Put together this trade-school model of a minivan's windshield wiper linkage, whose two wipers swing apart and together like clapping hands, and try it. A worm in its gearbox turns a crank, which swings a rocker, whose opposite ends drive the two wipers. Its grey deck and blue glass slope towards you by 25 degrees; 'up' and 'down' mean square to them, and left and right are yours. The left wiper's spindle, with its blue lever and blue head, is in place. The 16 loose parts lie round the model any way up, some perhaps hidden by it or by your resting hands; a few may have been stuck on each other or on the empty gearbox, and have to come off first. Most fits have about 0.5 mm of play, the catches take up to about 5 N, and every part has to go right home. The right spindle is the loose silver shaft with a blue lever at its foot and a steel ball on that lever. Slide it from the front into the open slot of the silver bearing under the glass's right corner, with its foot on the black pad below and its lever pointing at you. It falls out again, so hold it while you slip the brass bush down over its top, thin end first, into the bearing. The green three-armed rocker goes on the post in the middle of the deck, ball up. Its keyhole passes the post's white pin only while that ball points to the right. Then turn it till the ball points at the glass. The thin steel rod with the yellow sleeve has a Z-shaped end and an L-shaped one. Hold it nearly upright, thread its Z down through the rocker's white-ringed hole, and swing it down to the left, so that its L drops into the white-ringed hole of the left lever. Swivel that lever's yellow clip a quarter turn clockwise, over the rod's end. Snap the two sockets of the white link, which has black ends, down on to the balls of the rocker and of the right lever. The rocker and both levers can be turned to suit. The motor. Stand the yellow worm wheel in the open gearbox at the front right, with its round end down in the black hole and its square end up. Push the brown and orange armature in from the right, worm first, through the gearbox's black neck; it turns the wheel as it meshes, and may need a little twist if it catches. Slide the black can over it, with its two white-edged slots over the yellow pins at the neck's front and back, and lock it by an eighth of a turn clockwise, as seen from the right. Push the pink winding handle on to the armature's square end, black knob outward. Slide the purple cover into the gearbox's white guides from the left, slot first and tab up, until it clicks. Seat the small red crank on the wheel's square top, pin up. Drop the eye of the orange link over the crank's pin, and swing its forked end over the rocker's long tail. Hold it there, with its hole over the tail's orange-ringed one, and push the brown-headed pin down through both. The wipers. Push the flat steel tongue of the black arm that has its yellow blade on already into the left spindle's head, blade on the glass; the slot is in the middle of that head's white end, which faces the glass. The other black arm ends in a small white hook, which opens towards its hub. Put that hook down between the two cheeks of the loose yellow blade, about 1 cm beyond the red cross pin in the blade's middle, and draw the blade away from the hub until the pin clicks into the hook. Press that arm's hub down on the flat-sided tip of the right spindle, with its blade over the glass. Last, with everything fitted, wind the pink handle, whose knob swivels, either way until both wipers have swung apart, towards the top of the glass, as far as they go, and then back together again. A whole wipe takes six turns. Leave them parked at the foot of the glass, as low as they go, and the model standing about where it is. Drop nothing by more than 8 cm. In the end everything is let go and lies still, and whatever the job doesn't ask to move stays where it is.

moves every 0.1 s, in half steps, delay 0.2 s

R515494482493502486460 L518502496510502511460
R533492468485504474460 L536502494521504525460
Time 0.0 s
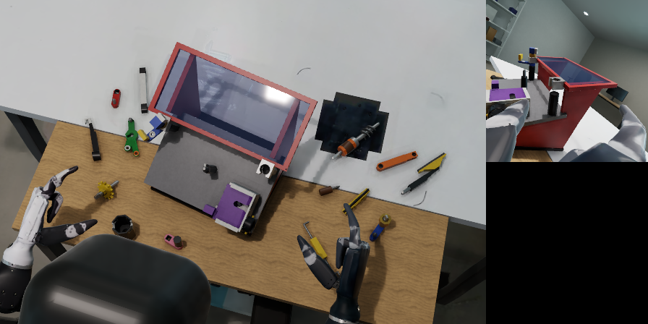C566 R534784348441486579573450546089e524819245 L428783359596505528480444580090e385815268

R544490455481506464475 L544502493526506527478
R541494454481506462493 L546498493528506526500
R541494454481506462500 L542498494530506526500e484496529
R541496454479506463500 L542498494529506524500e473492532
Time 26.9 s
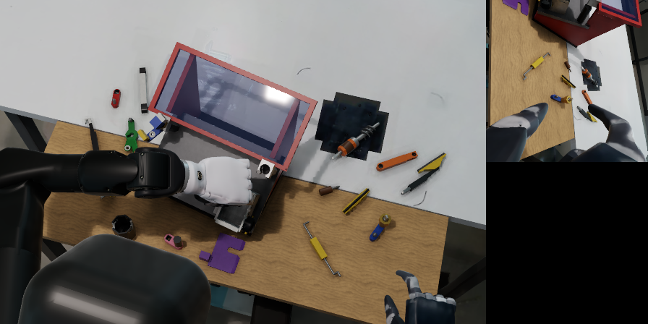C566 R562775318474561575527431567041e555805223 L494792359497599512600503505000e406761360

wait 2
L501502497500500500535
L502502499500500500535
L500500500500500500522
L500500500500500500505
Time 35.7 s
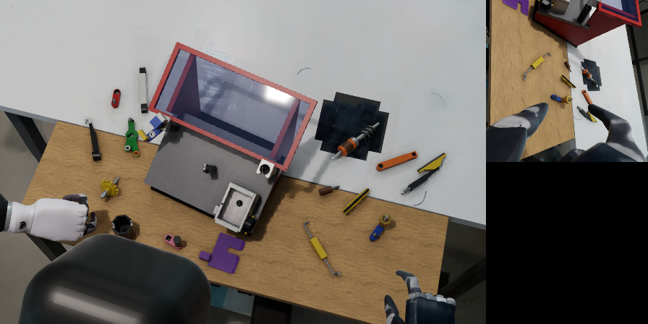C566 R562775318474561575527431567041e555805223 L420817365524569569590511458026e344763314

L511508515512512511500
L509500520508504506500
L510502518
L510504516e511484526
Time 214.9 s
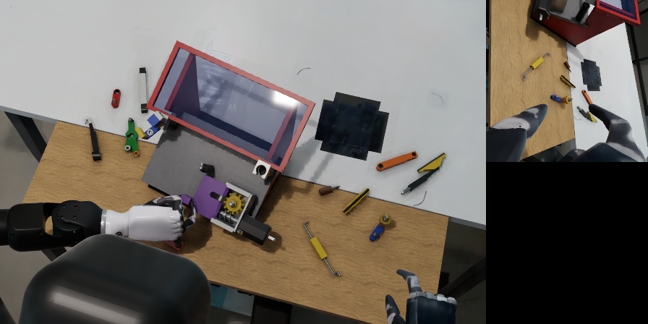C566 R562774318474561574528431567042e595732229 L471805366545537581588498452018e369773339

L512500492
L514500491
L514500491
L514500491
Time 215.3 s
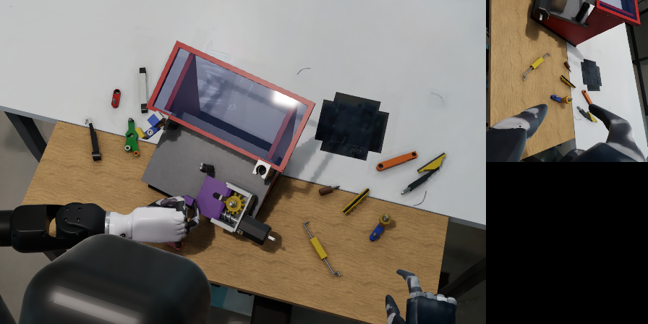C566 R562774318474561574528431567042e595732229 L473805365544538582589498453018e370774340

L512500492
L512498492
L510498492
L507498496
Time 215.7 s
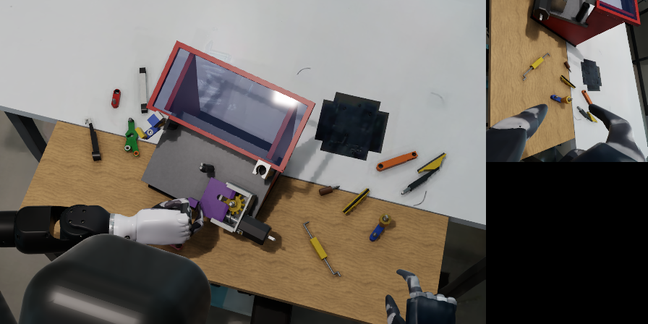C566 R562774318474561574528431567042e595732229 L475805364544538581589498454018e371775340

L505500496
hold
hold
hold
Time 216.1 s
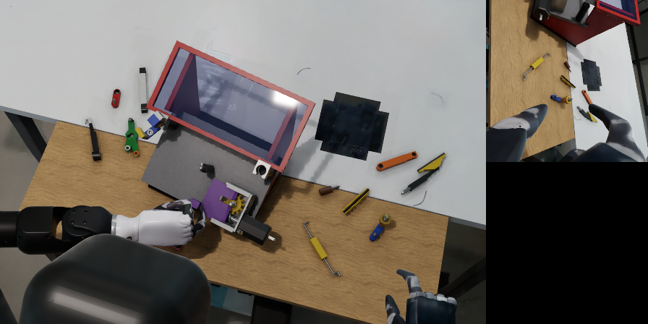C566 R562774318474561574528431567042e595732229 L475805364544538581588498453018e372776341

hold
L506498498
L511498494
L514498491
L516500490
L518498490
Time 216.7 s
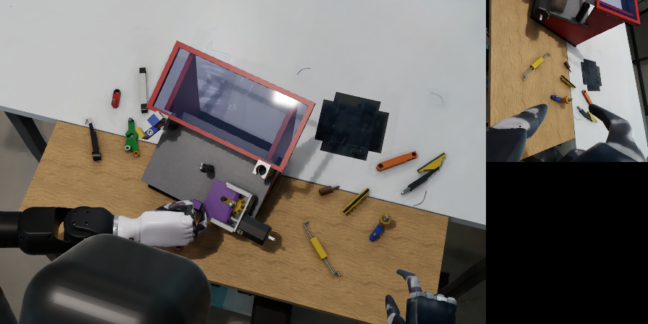C566 R562774318474561574528431567042e595732229 L476805363544538581589497454018e373776341

L518498490
L510498492
L508498493
L505498496
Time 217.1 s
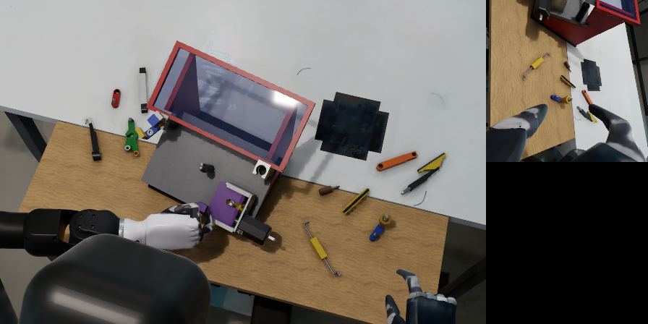C566 R562774318474561574528431567042e595732229 L479805362544539581589497454018e375777342

L505498496
L507498496
L506498494
L506498494
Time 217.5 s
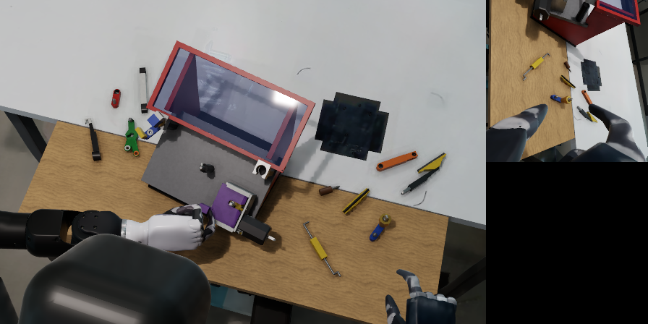C566 R562774318474561574528431567042e595732229 L480806362544539581588497453018e376778342

L502498495
L502498495
L502498495
L503498497
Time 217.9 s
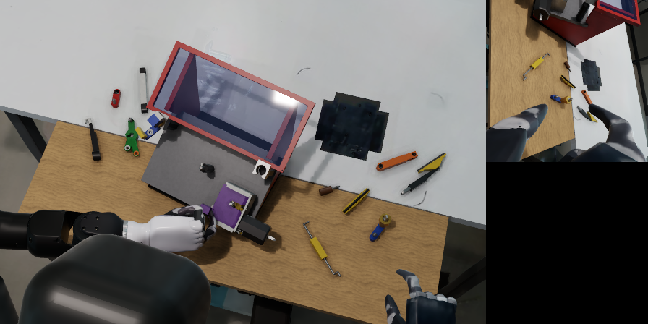C566 R562774318474561574528431567042e595732229 L480806361544539581589498454018e376778342

L503498497
L503498497
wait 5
L501498497499502498527
L499500498500502500527
L499500498500502500516
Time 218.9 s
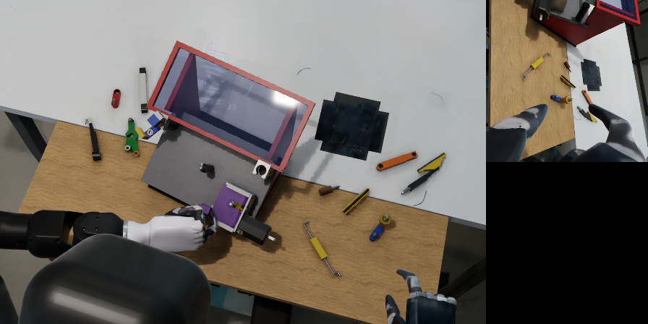C566 R562774318474561574528431567042e595732229 L480806361543538582589498454018e377778342

L498500505500498500505
L494498500
L491494492
L492496494
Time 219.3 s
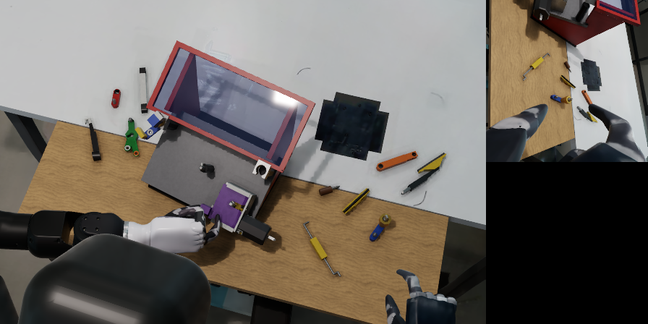C566 R562774318474561574528431567042e595732229 L481805360545538581588497453034e377778342

L490494495
L489494493
L489492491
L489494491
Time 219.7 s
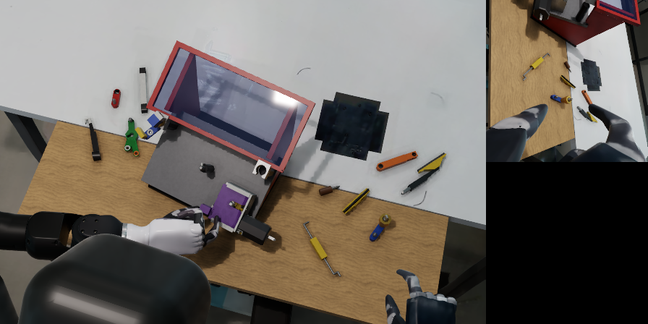C566 R562774318474561574528431567042e595732229 L481804359545538581588497453034e376778342

L488498496
L487502506
L487502513
L489504512
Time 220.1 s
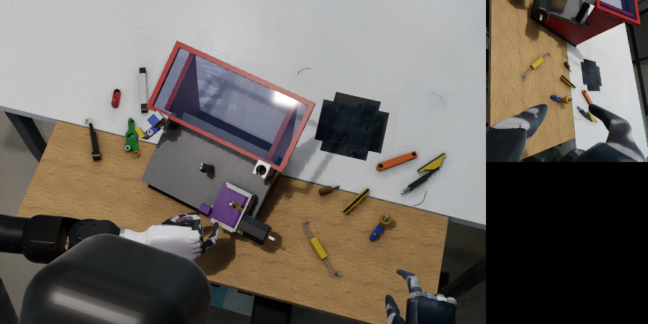C566 R562774318474561574528431567042e595732229 L480802355547538580587496451035e375778342

L491502511
L492502509
L496500506
L498500505
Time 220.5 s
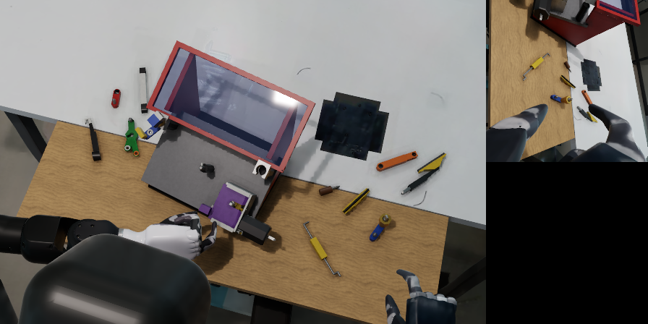C566 R562774318474561574528431567042e595732229 L480802356546538581588497452035e375778341

hold
hold
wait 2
L482498491495496498528
L467496484490492497528
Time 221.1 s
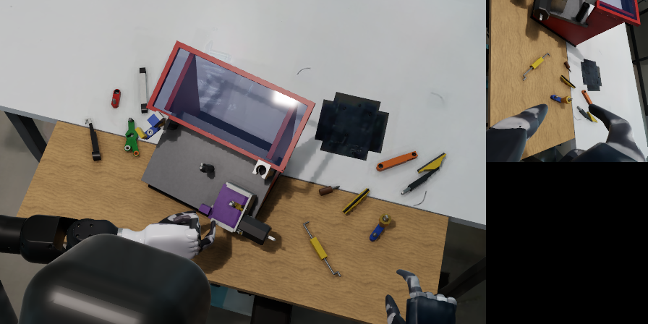C566 R562774318474561574528431567042e595732229 L479803356545538581588497452035e374777341

L459500486481484494514
L461504496471476491500
L458506508469472489500
L456506513471472491500
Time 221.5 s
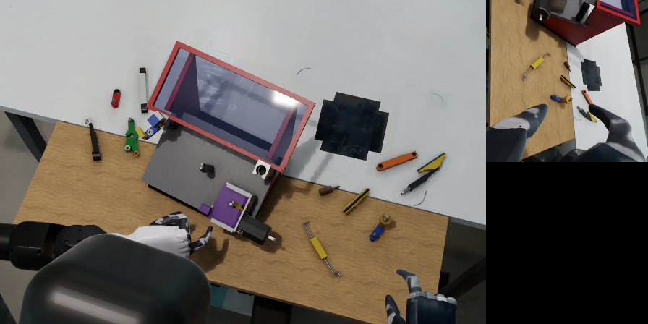C566 R562774318474561574528431567042e595732229 L472803355538546580592489463060e369777337

L453508522473472490500
L450508528473472490500
L448508533473470490500
L449506536473470490500e473510463
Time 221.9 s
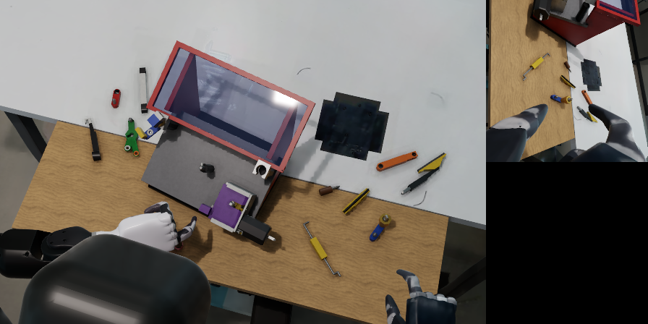C566 R562774318474561574528431567042e595732229 L464804359527559576596477484060e364778332

L450506540473470490500e479514463
L449510543473470490500
L450510545474470492500
L452506550476468491500
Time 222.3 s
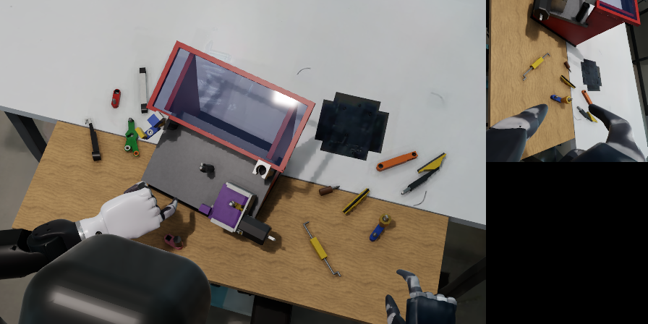C566 R562774318474561574528431567042e595732229 L455805366517571568595469509060e360778327

L453504554477468489500e497520478
L454504556477470489500e500528477
L457508555475470489500
L462508555475468489500
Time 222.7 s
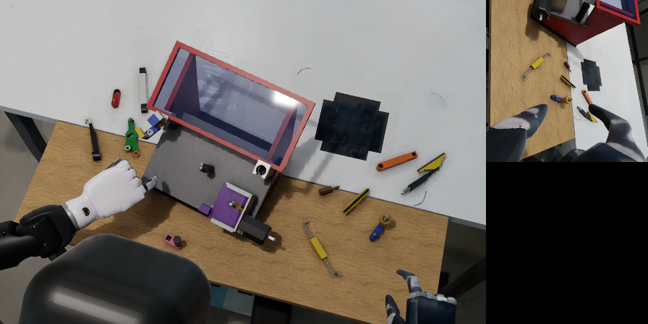C566 R562774318474561574528431567042e595732229 L446805377508581558588467534060e358779324

L465504558477468489500
L466502562478470486500e522528503
L470500567478470486500e532534506
L474504566478468484500
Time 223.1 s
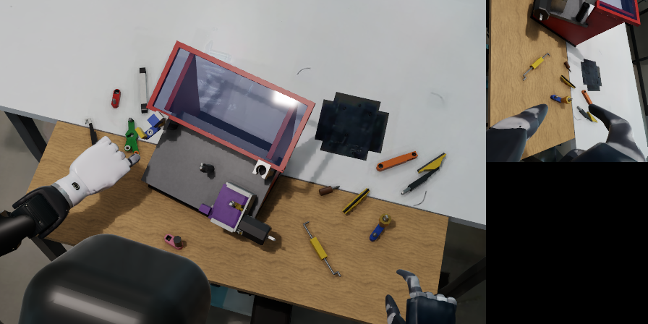C566 R562774318474561574528431567042e595732229 L438808387502589545578470555060e359781324

L478508565477470487500
L482502570478470486500
L481498574480468486500e551522533
L485500573480468484500e558524533
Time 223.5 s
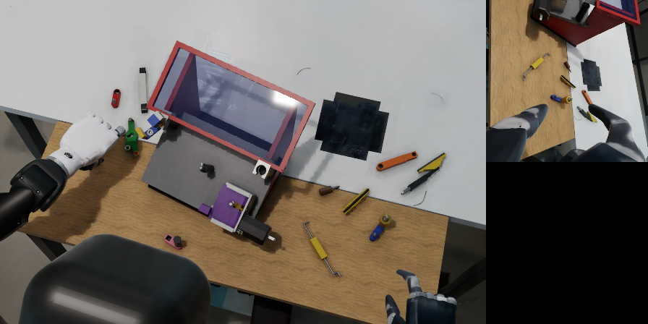C566 R562774318474561574528431567042e595732229 L431811401501596528559477577060e366786328

L495506572479470482500
L499508572480470484500
L504506575480470484500
L508506573479470482500e578498549
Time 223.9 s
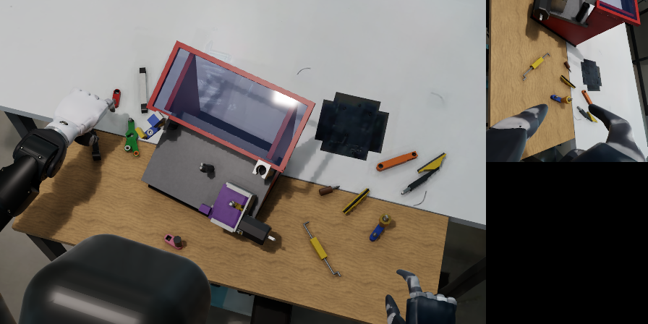C566 R562774318474561574528431567042e595732229 L426813413503599516541484590060e375788334

L511506570481470481500e584498547
L519508561483472482500
L519504536489484487500
L517502530493490492500
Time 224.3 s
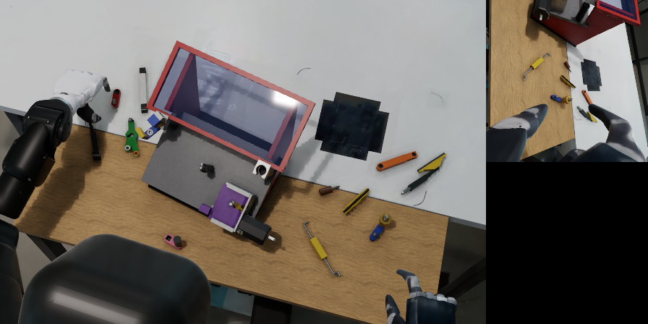C566 R562774318474561574528431567042e595732229 L425816427511599503518495598060e387787342

L513506532494492494500
L513508532496492493500e545492521
L517502524498496494500e541496516
L519506513
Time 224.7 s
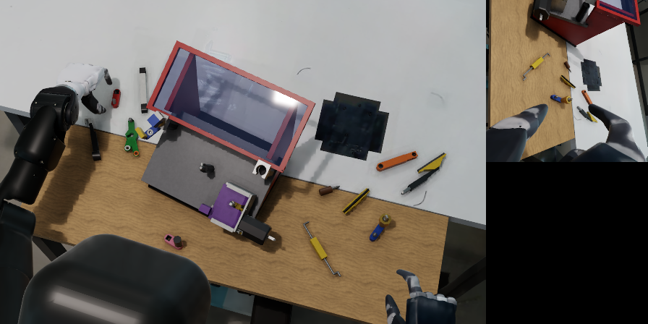C566 R562774318474561574528431567042e595732229 L425819433515599498509501600060e395784347

L515510507
L510512505
L510512503
L510512503
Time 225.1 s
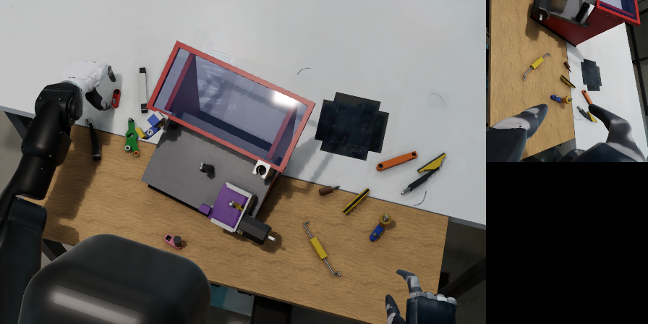C566 R562774318474561574528431567042e595732229 L427821436517599497508502600060e399784349

L510510503
L509504501
L509500501e513506500
L507498502e513504500
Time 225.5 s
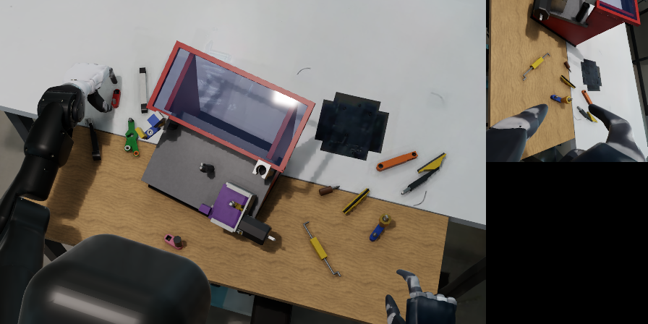C566 R562774318474561574528431567042e595732229 L427824436517598497508502600060e400784349

L511498501
L508500499
L506500498
L506500498
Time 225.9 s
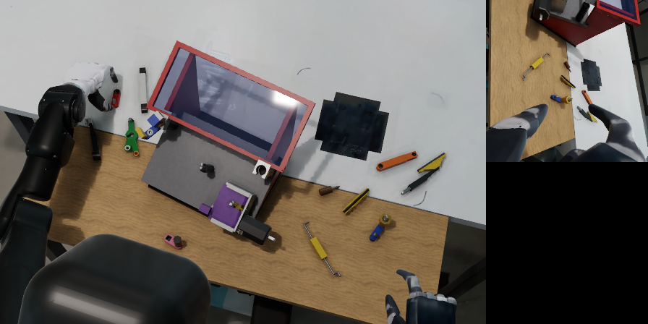C566 R562774318474561574528431567042e595732229 L427823436517599498508501600060e402785348

L504498501
hold
hold
hold
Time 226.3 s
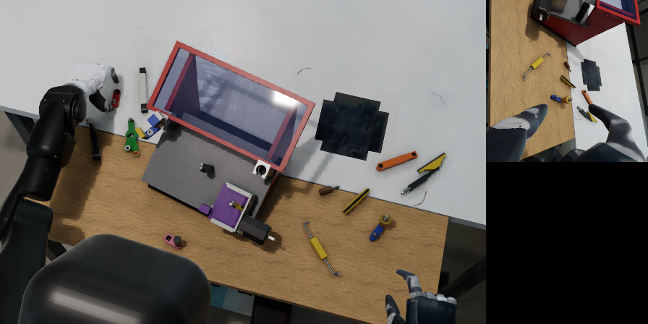C566 R562774318474561574528431567042e595732229 L428823436517598498508501600060e402785348

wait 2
L500506500
L503512501
L503516501
L503514501
L503512501
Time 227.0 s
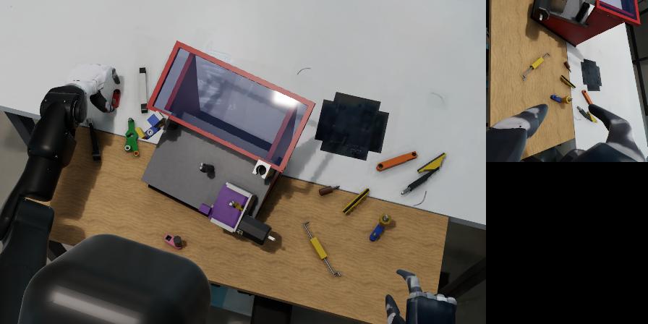C566 R562774318474561574528431567042e595732229 L429825436518598497508501600060e403785349

L501510504
L501510502
L501506502
L502504499
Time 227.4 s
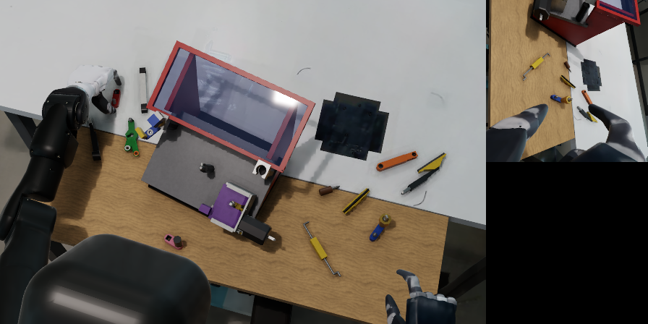C566 R562774318474561574528431567042e595732229 L429826437518598498508501600060e403785349

L500504500
L500504500
L502504499
L501504497
hold
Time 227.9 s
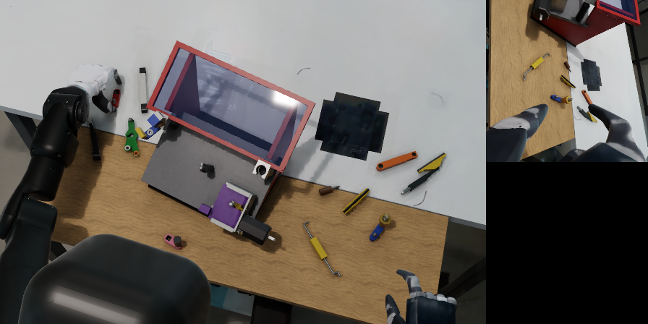C566 R562774318474561574528431567042e595732229 L429826437518598498508501600060e404785349

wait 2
L500502500502500499486
L500504500502502499486
L497504499500500500489
L497502499500500500495
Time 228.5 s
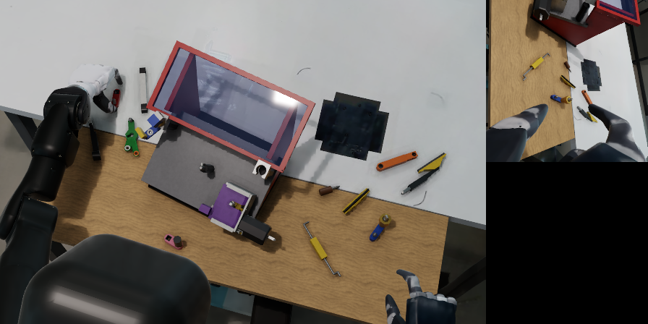C566 R562774318474561574528431567042e595732229 L430826437518598499509500600052e404785349

hold
hold
L496502499
L496500499
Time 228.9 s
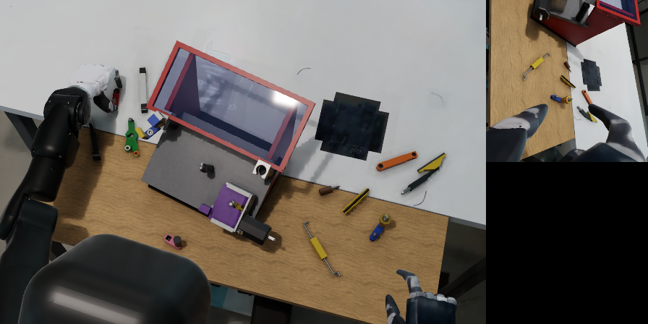C566 R562774318474561574528431567042e595732229 L430826437518598499509500600047e404785349

L496500499500500500460
L497502499500500500460
L500500500500500500463
L500500500500500500463
L498500501500500500463
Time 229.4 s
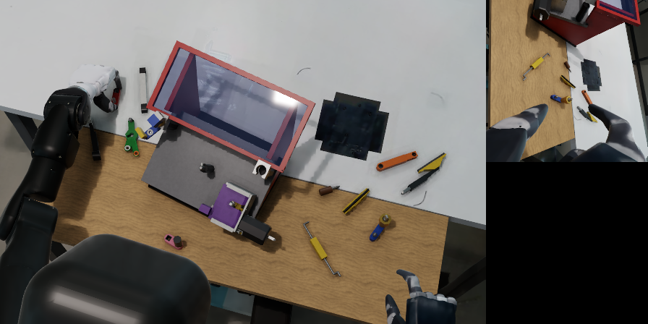C566 R562774318474561574528431567042e595732229 L430827437518598499509499600042e404785349

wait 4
L500492500
L500484500
L500468500
L501456502
L499466504
L500482506
L501492504
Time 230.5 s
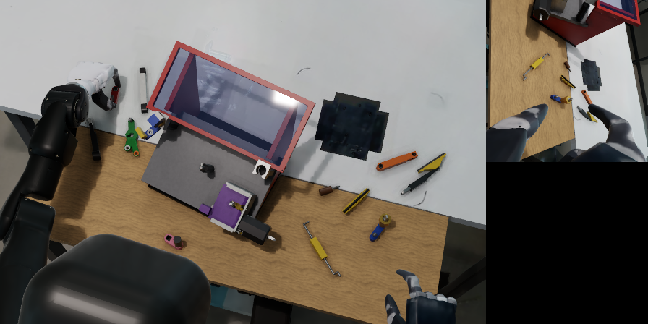C566 R562774318474561574528431567042e595732229 L430823436517598498510500600042e403785349

L503492501
L503494501
L501494502
L501494502
L501496502
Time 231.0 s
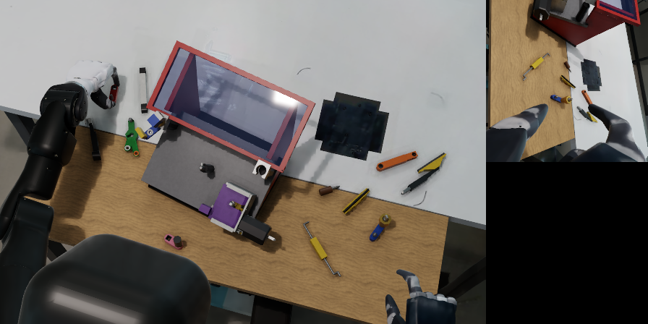C566 R562774318474561574528431567042e595732229 L429822436517598498509500600042e402785348

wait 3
L504488482502502495490
L510476461506504492490
L510476444515508482490
L507492428517510475490
L496510444509506484490
L498510446508504491490e491552444
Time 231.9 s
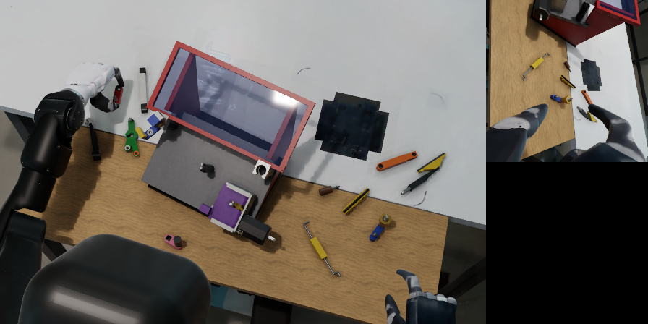C566 R562774318474561574528431567042e595732229 L433814429528596505514491599042e398791343

L510496437513508489490e498554437
L524486426516510484490
L520492423513510487490
L516498423511510490490
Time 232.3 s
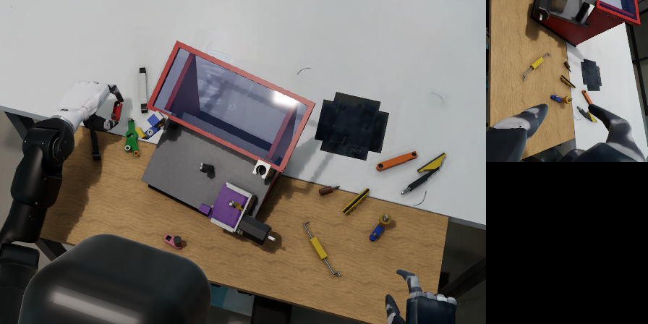C566 R562774318474561574528431567042e595732229 L435811417539591514517478596042e393802330

L518492424513510489490
L524490426514508491490e509540434
L525490426512508492490e516538435
L528488427512510492490
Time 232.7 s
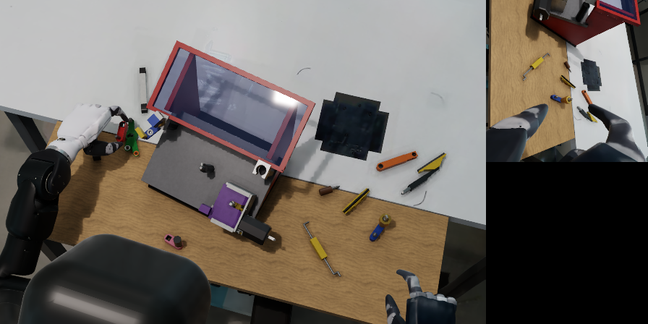C566 R562774318474561574528431567042e595732229 L438808404546587518521470593042e392809319

L529490429511510496490
L531490430512510498490
L534486431512510498490
L539488434511510501490
